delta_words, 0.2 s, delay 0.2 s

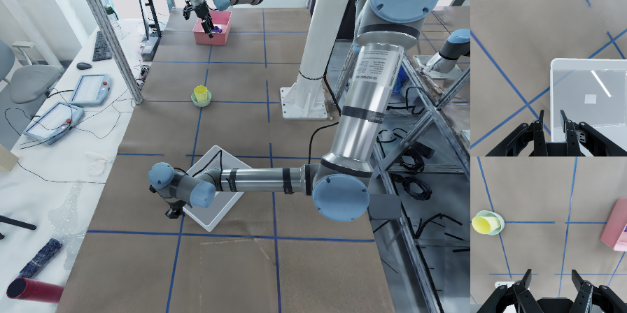R -148 755 1397, 34 94 -1, 4 -1 100, 87. L -215 915 374, 5 100 5, 62 -7 78, 38. Camera 1018, -2 82 57, 100 2 0

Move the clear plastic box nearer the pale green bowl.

R open 1 L left 1 down 13 away 2 tipaway 0 close 38
